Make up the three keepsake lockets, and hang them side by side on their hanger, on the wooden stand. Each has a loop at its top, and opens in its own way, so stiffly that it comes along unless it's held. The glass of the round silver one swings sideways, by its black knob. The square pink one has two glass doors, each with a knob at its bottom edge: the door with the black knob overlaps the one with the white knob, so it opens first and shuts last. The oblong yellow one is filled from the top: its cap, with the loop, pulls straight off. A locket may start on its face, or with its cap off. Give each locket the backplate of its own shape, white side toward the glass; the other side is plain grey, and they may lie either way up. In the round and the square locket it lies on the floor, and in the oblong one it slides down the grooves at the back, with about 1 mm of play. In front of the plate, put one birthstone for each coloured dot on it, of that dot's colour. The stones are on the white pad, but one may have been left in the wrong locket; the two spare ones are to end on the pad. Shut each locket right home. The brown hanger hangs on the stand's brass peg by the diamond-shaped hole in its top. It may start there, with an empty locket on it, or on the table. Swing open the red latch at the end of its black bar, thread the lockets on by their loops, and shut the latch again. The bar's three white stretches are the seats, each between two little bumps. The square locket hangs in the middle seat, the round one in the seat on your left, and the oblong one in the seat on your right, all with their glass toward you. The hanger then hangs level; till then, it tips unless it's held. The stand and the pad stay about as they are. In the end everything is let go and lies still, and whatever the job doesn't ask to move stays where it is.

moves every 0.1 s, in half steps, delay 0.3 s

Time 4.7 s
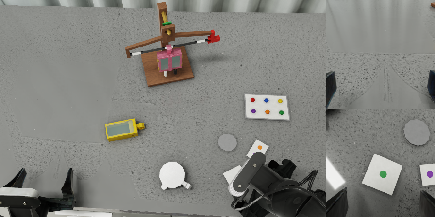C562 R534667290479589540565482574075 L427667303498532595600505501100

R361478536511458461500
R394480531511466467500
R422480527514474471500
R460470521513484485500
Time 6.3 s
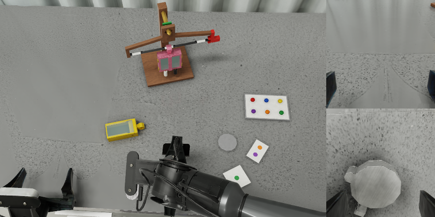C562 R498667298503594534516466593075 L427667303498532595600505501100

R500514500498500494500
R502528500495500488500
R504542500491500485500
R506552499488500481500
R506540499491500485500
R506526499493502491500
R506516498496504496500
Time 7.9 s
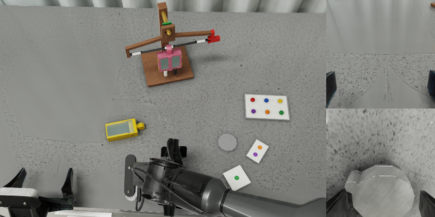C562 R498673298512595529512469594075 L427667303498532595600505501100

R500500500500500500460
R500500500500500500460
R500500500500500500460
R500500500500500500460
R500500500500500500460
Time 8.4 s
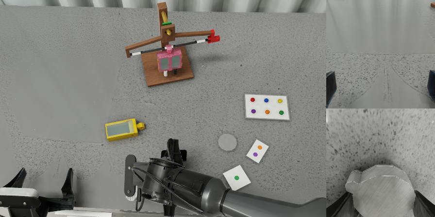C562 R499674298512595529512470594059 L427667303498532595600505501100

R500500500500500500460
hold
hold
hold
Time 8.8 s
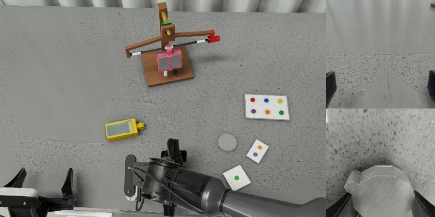C562 R499674298512595529512470594058 L427667303498532595600505501100

hold
R500478502509500517490 L510490503489502491474
R498456504519500533490 L521482506476504482474
R497444506527502554490 L549458512463512463486
R489438515534502567490 L574438518458516449500
R489440517532504576490 L600428522453522440500
R488440519529504580490 L616426524451526438500
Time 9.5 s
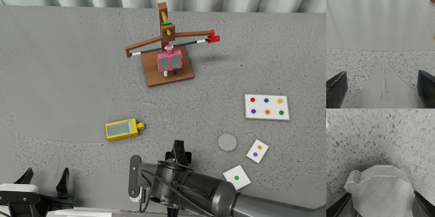C562 R500671297506595532516468593058 L428667303500541591600500500075

R486434521525504584490 L631426525451532438500
R484428519523502586490 L641426524453538438500
R484420519520500589490 L648424522453538438500
R481416516516498589490 L652426517453538438500
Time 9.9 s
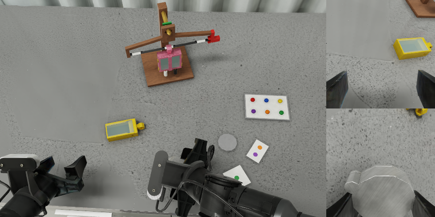C562 R502665299476585546535463586058 L444656306525559577595470493075

R481410516514496591490 L655428511450538436500
R483406513512496593490 L657430507446538434500
R483404513506494596490 L650432499446538432500
R485402509504488596490 L644432494444536430500
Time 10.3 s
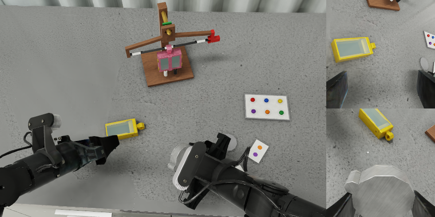C562 R503658303448565555553474581058 L465645312555564554580440489075

R482410504498482595490 L629436485446532430500
R484416499492478593490 L615438478446530428500
R482432496489476579490 L588442470452526436500
R483446493485476565490 L567440466461522441500
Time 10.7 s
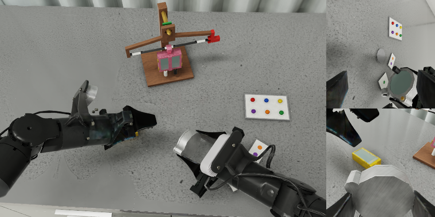C562 R504650307428537559563498578058 L485640319578556528558418503075

R485454493492482547490 L545434462478518454500
R487458493499488532490 L531432457491518463500
R490460495504492526490 L522432454497518470500
R490462497504494522490 L520434452498520472500
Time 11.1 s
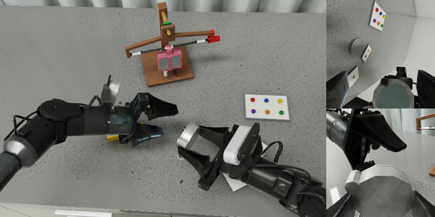C562 R503644308416517551554525581058 L496641322589543514539411524075

R490462497504494522490 L520436450498520474500
R490462497504494522490 L520436450498520474500
R492464497506494520490 L516440454498518476500
R494466497506496518490 L513450461500516480500
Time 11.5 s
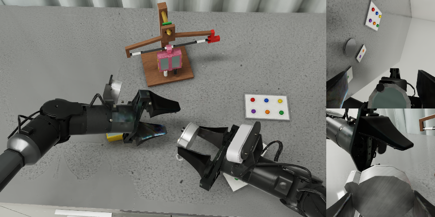C562 R502644307414515549551528581058 L497641323591540514536410526075

R496472498505496514490 L509464469499514486500
R496482498503498508490 L506478477499512492500
R498490500 L503488484500508496500
R498496500 L501494492
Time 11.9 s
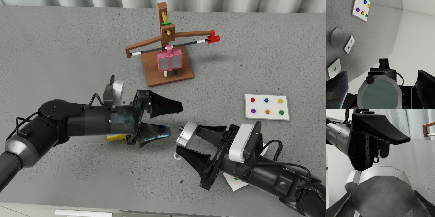C562 R501641307413508548548530582058 L499635319594533510529408525075

hold
hold
hold
hold
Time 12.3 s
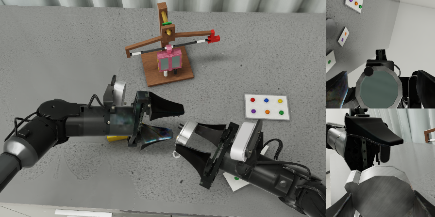C562 R501639307412506547547531583058 L499633317595530506528407524075

L509504493
L521508486500500500500
L527508482
L525510486
L523510488
L521510490
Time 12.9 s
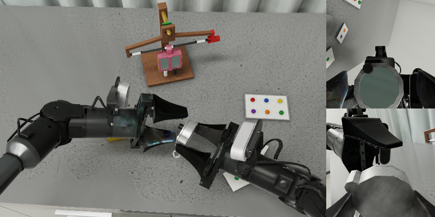C562 R501639307412506547547531583058 L502632315595530504528407523075

L512510495
L504508500
L498508502
L498506502
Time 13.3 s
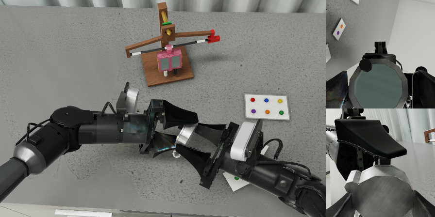C562 R501639307412506547547531583058 L506633312596529504527407524075

L498508500
L498508500
L498506500
hold
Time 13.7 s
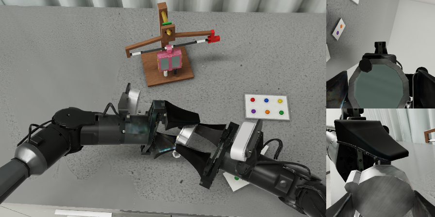C562 R501639307412506547547531583058 L506633312596529505527407524075

hold
hold
L500500500502500498460
L500500500502500498460
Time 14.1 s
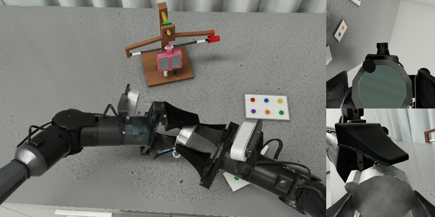C562 R501639307412506547547531583058 L506634312595530506528407523075

L500500500500500500460
L500498500500500500460
L500498500500500500460
L500498500500500500460
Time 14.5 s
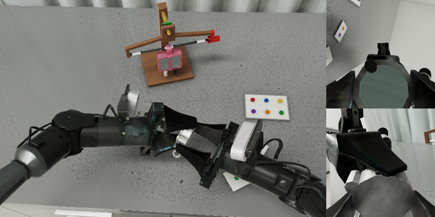C562 R501639307412506548547530583058 L506634312595530506527407523058

hold
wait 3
R500500500500500500514
R500500500500500500514
R500502500500500500512
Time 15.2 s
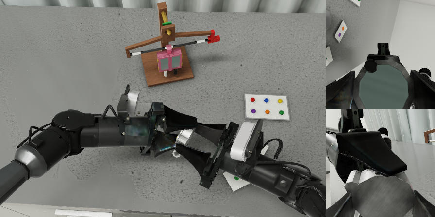C562 R501639307412506548547530583058 L506634312595530506527407523058

R500502498
hold
hold
hold
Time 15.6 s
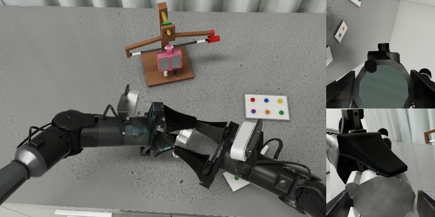C562 R501639307412506548547531583070 L506634312595530506528407523058

hold
R517506491
R533508481
R540506473
R538502471
R528500478506504498500
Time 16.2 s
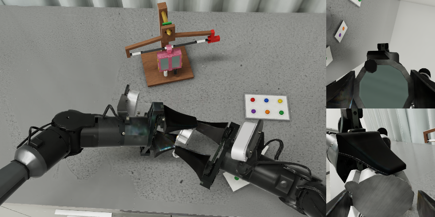C562 R502639307413506548548531582070 L506634312595530506528407523058

R521498484512510495500
R519498492523524486500 L500506500509502517490
R524498502528538480500 L500512500521500536490
R535500507524548470500 L498530502533498555490
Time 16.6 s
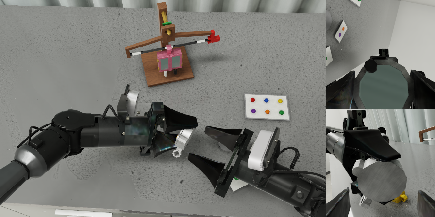C562 R508639303413505549548529582070 L506634312595530506528407523058

R547504508517552462500 L497546508540496565490
R563510507493546460500 L495564512544494571490
R574516502474538458500 L494574519548490572490
R576516498455526468500 L492578525552490570490
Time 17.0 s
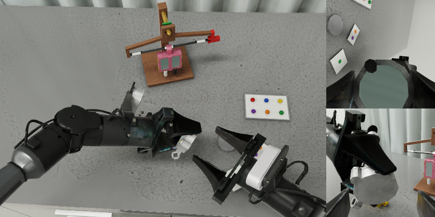C562 R512637303425504566566510575070 L507636310588547507546412509058

R572514492447516472500 L495578535556488568490
R562528493452514482500 L499578540560492565490
R538518493468500497500 L508544544547494538490
R534520493469494511500 L514538541551500536490
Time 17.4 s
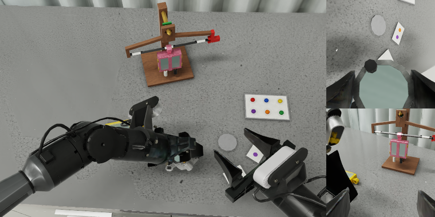C562 R524639303443528577582507557070 L506650305561577516579439491058

R524510496482490524500 L519538533552504540490
R507502493495486533500 L520546528556508547490
R491502491500486524500 L520538528548510540490
R483508487497486514500 L520530528541512529490
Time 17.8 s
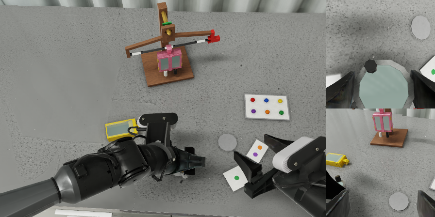C562 R534642302448544573585519549070 L504664306532589532594471485058

R479508488493486507500 L522526526529512514490
R477508486492486505500 L522526524523512506490
R477510486492486505500 L520514522518512500490
R477510486492486505500 L518506519516514499490
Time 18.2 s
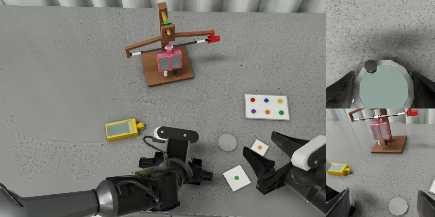C562 R537640303445536575583526549070 L504673307511587547598498482058

R479508488492488505500 L517500517516516499490
R483506489494490504500 L517498517514516499490
R489504493496494504500 L517498517514516499490
R494504497 L517500517514516499490
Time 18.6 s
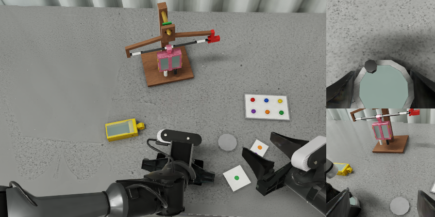C562 R536640302443536574582527550070 L504675308508586550599500483058

R498504500 L513498515512514499490
L509498511510510501490
L505498510508508501490
L502498506504504502490
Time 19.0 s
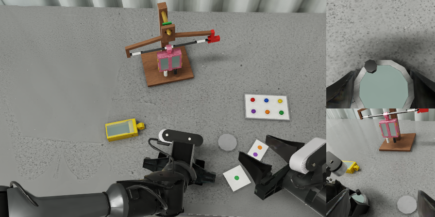C562 R534640301440536571580529553070 L505675308511585552598500480058

L500498504
hold
hold
hold
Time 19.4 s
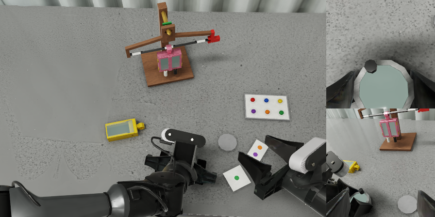C562 R534641301439536571580529553070 L506675309512583554597501476058

hold
L500498502500500500514
L500498502500500500510
L500498500500500500508
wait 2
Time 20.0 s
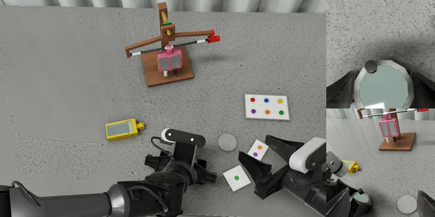C562 R534641301440537571580529553070 L506675309512583554597501476059

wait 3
R490498501499494494460 L500472500504504498500
R482496504499488488460 L498446500506508496500
R461504511498480478469 L494446497515532491462
R446512521498478472489 L490458495525552486462
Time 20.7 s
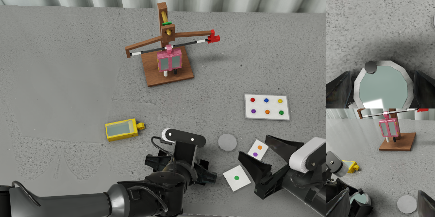C562 R534641301440537571580529553064 L506675310513583554597501476068

R436524527499480470500 L483480489531570481476
R434528532502482472500 L481490488530578479495
R437532533504484474500 L476494482528582480500
R437532533506484473500 L474496476526584480500
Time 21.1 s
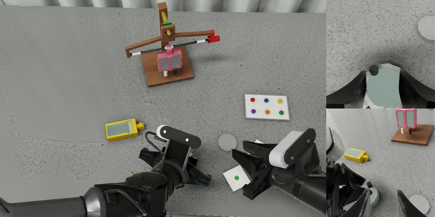C562 R527643301434544561574525562026 L505668309523579557593499463035

R439530533508484475500 L471502470524584478500
R439530535510482475500 L471504466522582476500
R441530533512482475500 L483504467510570475500
R444528531514480475500 L493500468500560478500
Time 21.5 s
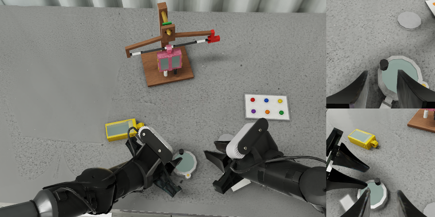C562 R514653304434558548568519571026 L498667307558564551565501424030

R454522528514480477500 L506498475493538483500
R462516525514480481500 L510496481489518487500
R474506522515484483500 L515490491491504487500
R481500518517484485500 L514488499489498487500
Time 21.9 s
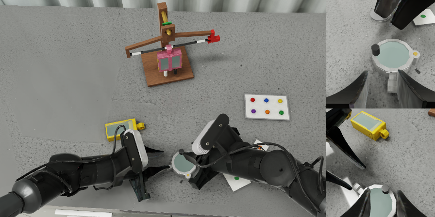C562 R504662307437568538561513578026 L492669303577556530533506406030

R491486513517490491500 L514488499489498485500
R497476510516494497500 L516488499489498485500
R499470508516496499500 L514488499491498487500
R499468508516496501500 L508490501493496493500
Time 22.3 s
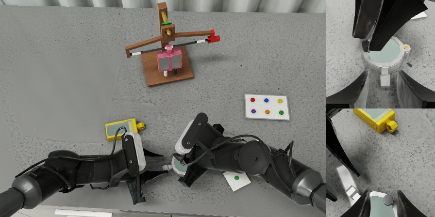C562 R500669310441574532556508583026 L492669301579556525526505404030

R501468508516496501500 L504494502496498496500
R501468508516496501500 L502496502
R501468508514498501500
R501474508512500501500
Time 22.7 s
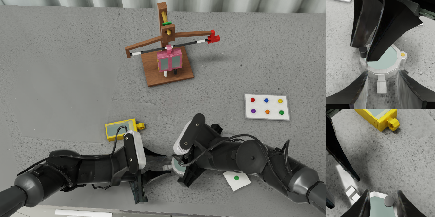C562 R500669310441574532555508583026 L493668301582553523527501404030

R502484506508502501500
R502492504
R502496504
R500500502
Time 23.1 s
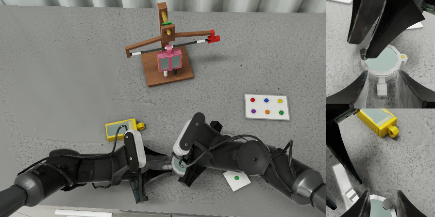C562 R500666310441573535553503585026 L494668301582552523527500404030

R500502500
hold
hold
hold
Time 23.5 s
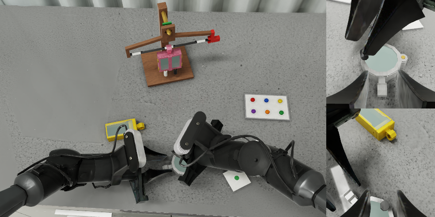C562 R500666311441572536554502584026 L494667301582552523528499404030

R500516500498498498500 L506514501
R498528502 L512528501
R496540502 L514538505502498498500
R496550502 L516542501
R498538500 L510530497
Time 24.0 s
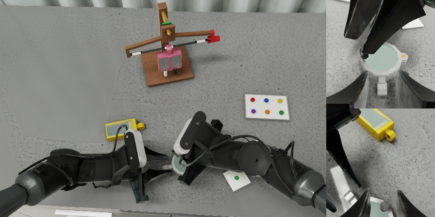C562 R500666311440572536554502584026 L494669302582553523528499404030

R500524498 L506514496
R498514496 L501504492
R498512494 L501502490
R497512492496496500500 L501502490
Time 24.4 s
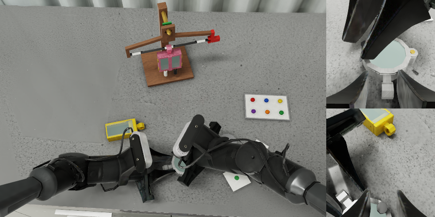C562 R499670312441571537554501584026 L496674303582552525529499404030

R497512492496494500500 L501502488
R497510492496496500500 L501502490
R497506492 L501500494
R499504494 L502498496
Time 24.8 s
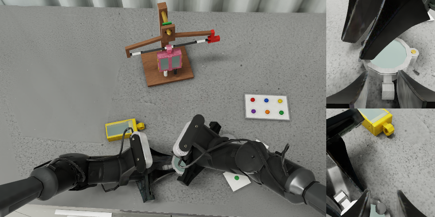C562 R499671312441571538554501584026 L496674303582552525530499404030

R498502496
R498502496
hold
hold
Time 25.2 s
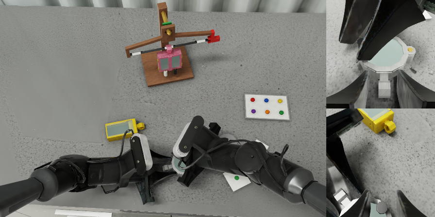C562 R499672312441572537553501584026 L496675302582552524529499404030

hold
R500498500500498500474 L500498500500500500470
R500500500500500500474 L500498500500500500470
R500500500500500500489 L500498500500500500485
